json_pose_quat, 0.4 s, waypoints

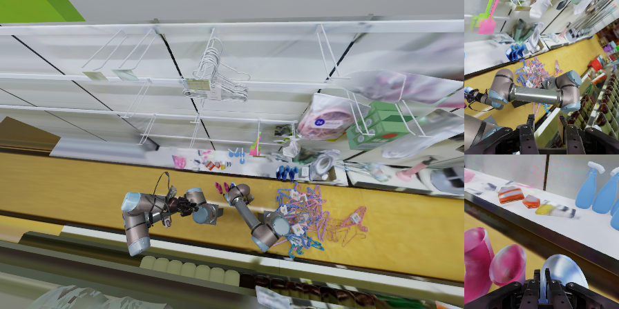R 323 149 178, 68 39 -61, 55 -83 7, 8. L 53 253 1131, 0 -71 -71, -51 -61 61, 36. Camera 81 2 1898, 37 10 -92, 11 -99 -6
{"right": {"position": [0.323, 0.149, 0.178], "rotation": [0.094, -0.856, -0.272, -0.429], "gripper": 0.008}, "left": {"position": [0.053, 0.253, 1.131], "rotation": [0.367, 0.891, -0.245, 0.102], "gripper": 0.036}}

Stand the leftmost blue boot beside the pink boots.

{"right": {"position": [0.312, 0.163, 0.172], "rotation": [0.100, -0.853, -0.283, -0.428], "gripper": 0.000}, "left": {"position": [0.053, 0.252, 1.132], "gripper": 0.037}}
